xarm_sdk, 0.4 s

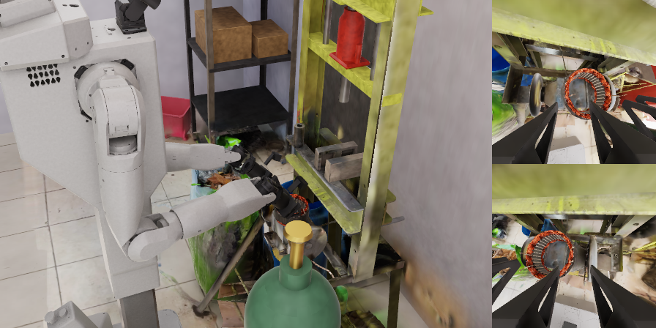R 571 -81 904, 65 20 -74, 14 -98 -15, 50. L 567 50 902, 67 -25 -70, -5 -96 29, 50. Base. Camera -180 -1455 2160, 32 76 -56, 92 -38 0
right.set_servo_cartesian([571.0, -81.0, 904.5, -168.3, -41.3, 0.1])
right.set_gripper_position(469)
left.set_servo_cartesian([567.3, 49.7, 902.3, 157.7, -40.6, 11.9])
left.set_gripper_position(475)
base.move(0.0, 0.0, 0.0)

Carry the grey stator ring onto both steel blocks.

right.set_servo_cartesian([573.1, -65.0, 901.7, -167.4, -41.2, -0.1])
right.set_gripper_position(476)
left.set_servo_cartesian([572.7, 64.1, 903.4, 159.9, -41.3, 11.2])
left.set_gripper_position(472)
base.move(-0.1, 0.0, 0.0)
